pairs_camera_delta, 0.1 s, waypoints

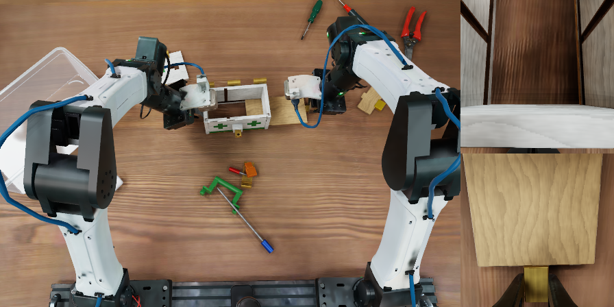R 201 -113 842, -21 30 93, -4 -95 30, 16. L -75 -91 834, 56 21 80, 8 95 -30, 0. Camera 786, 0 -31 -95

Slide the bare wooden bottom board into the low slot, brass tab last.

R: position x=-33 y=+1 z=-1 rotation rx=+0.3 ry=-4.2 rz=-0.1 grip=-2 | L: position x=+3 y=+1 z=+0 rotation rx=+0.1 ry=+0.5 rz=+0.1
